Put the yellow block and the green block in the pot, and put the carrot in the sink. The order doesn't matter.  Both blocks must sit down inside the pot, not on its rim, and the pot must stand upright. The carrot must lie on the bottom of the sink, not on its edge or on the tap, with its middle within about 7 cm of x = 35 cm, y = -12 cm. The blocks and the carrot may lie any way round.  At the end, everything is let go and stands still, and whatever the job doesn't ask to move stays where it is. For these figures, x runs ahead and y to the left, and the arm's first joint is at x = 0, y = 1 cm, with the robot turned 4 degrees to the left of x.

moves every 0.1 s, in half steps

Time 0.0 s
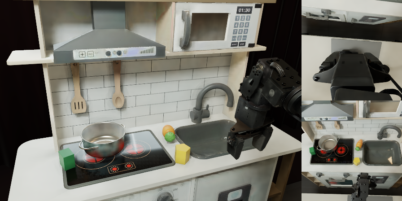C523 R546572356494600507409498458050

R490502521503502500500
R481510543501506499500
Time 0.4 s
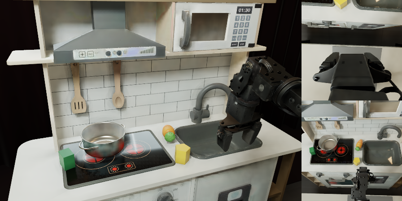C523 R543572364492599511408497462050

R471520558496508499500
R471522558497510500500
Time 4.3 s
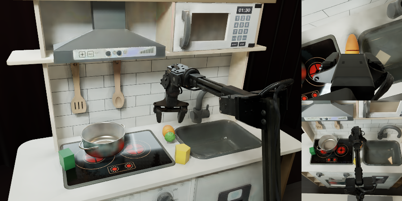C523 R515589421491597523400492495050

hold
hold
R501522499499502499500
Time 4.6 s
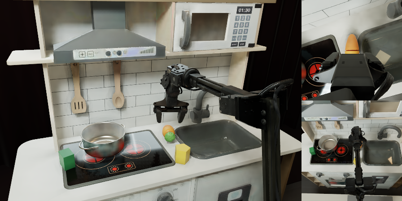C523 R515589421491597523400492495050

R503542497496502496500
R506558503494500497500
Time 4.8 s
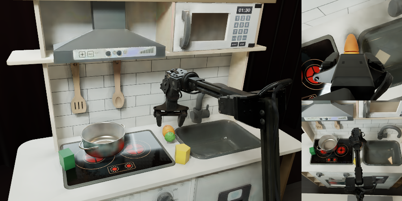C523 R515594421492597523400493496050

R509560511496500499500
R506544508
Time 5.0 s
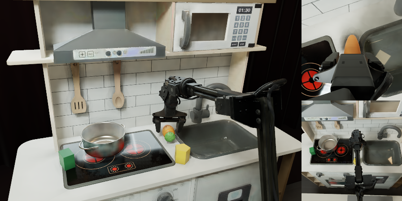C523 R515599422493597522400494495050

R503530506
R503514503500500500460
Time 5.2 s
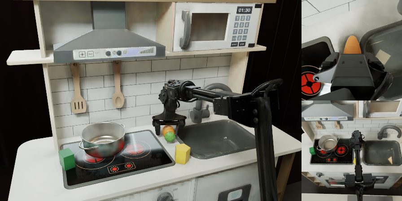C523 R515601423493597522400494495044

R503506500500500500460
R503502500500500500464
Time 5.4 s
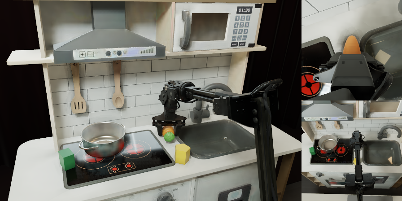C523 R515602423493597522400494495037

R503502500500500500464
R504502499500500500464
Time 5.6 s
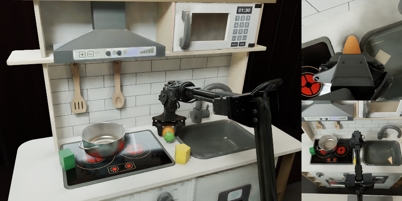C523 R515602423493597522400494495037

R497478494501498501490
R490452493500496503490
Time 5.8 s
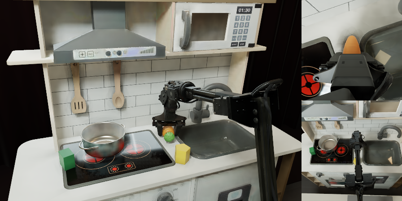C523 R515601422493597521400494496037

R490434493
R493424493
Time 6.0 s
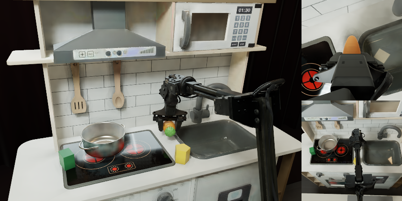C523 R516595422494598521400494496037

R494450494
R496478496
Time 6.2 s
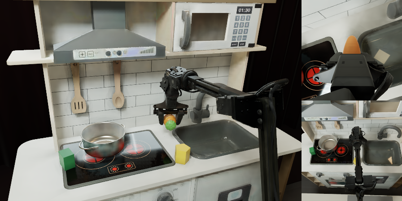C523 R516591422493597522400494497037

R496492496
R496492496
R496492496
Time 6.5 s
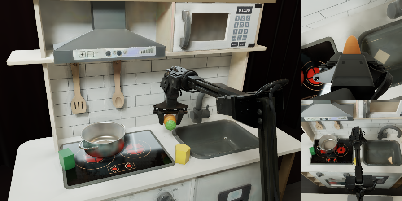C523 R516591422493597522400494496037

R496494496
R497494497
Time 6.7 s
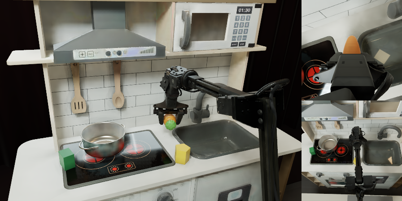C523 R516591422493597522400493496037

R497496497
R497496500
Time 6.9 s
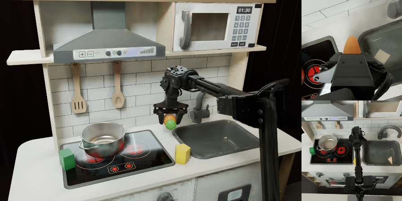C523 R516591422492597522400493496037

hold
hold
